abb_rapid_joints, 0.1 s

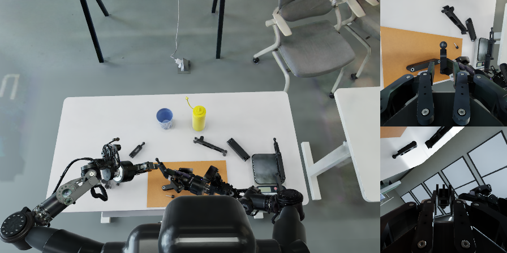R joints 39 -10 -3 75 -94 -28 10, 312 97 172, 40 91 -13, -73 41 55, 21. L joints -35 60 -39 -113 35 -28 29, 321 157 224, 30 -61 -73, 7 -75 66, 34. Camera 34 -2 1272, 41 1 -91, 0 -100 -1
T_ROB_R: MoveAbsJ [38.8,-9.6,-3.2,75.0,-94.3,-28.0,9.6], vmax, fine, tool0;
T_ROB_R: g_MoveTo 21.3;
T_ROB_L: MoveAbsJ [-35.4,59.9,-39.1,-113.3,34.5,-28.1,29.0], vmax, fine, tool0;
T_ROB_L: g_MoveTo 34.1;

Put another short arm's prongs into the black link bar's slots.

T_ROB_R: MoveAbsJ [38.7,-9.6,-3.1,75.0,-94.4,-27.9,9.6], vmax, fine, tool0;
T_ROB_R: g_MoveTo 9.6;
T_ROB_L: MoveAbsJ [-35.6,59.6,-38.9,-113.2,34.6,-28.0,28.9], vmax, fine, tool0;
T_ROB_L: g_MoveTo 34.8;
